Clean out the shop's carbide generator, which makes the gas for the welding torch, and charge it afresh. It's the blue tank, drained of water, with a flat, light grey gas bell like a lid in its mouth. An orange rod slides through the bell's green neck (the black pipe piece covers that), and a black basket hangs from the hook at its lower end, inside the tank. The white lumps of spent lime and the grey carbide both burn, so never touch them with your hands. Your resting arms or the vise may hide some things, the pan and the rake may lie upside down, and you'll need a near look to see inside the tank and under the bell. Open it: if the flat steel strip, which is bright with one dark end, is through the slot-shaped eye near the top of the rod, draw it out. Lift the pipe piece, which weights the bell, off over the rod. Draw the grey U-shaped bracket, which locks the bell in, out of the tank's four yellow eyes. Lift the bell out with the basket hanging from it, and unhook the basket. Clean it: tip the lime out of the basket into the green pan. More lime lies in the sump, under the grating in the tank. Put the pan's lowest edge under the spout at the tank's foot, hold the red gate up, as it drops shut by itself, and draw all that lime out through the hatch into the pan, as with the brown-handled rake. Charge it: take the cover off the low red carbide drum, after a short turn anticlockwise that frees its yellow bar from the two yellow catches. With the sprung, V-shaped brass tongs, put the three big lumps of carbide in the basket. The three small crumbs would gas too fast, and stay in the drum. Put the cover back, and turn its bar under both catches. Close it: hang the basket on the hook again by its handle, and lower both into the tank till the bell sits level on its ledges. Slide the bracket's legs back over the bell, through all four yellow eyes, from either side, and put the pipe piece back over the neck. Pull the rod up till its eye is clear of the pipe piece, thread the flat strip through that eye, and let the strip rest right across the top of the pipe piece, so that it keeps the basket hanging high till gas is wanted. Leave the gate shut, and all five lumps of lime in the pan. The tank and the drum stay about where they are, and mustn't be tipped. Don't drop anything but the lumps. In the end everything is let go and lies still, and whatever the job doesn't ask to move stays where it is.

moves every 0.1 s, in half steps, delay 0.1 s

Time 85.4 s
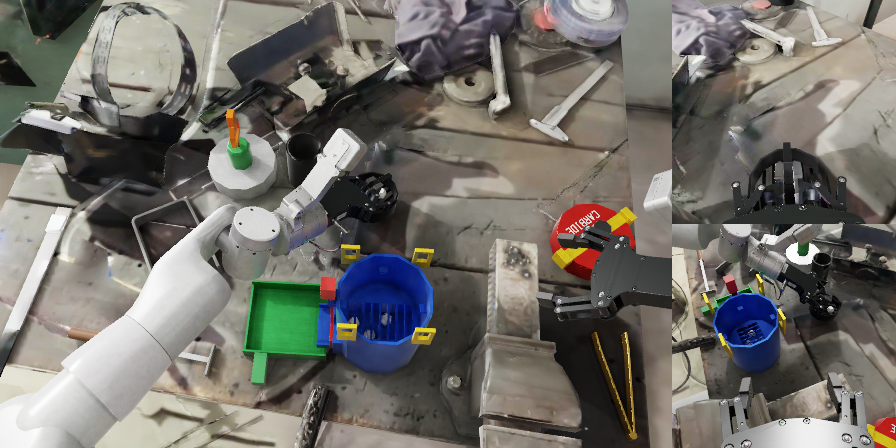C562 R560656315427557537545500589071e635654224 L516703372566543561568499427008e425665268

L438488458502518500493
L460492475502510500493
L462494475500510500493
L456492458500518500494
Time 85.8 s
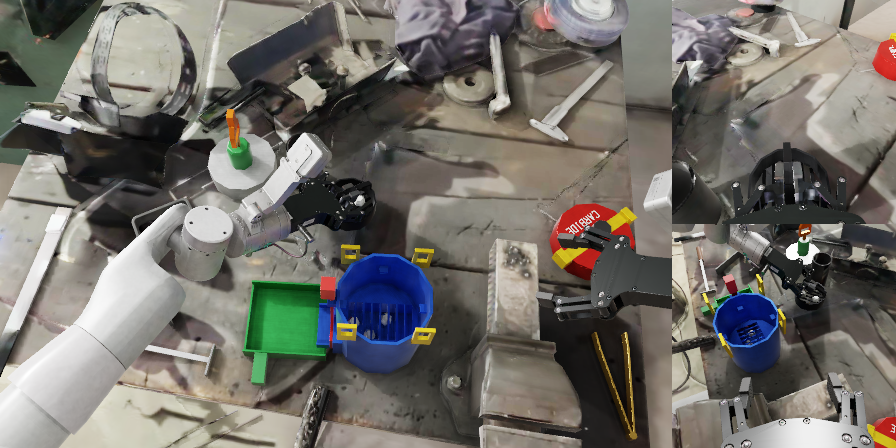C562 R560656315427557537545500589071e635654224 L507700365573543554560499420008e416661263

L438492456502518502494
L460496475502510500494e477498477
L466496472502510500493e479500477
L460494455500516498494
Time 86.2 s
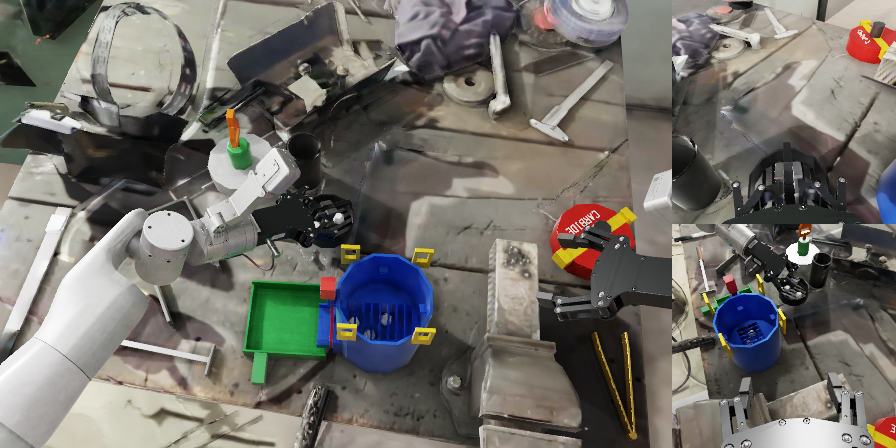C562 R560656315427557537545500589071e635654224 L499700357578543545550500413008e410659258

L443492451502516500494
L464492473502510500493
L473496465500506500493
L471494447500508500493
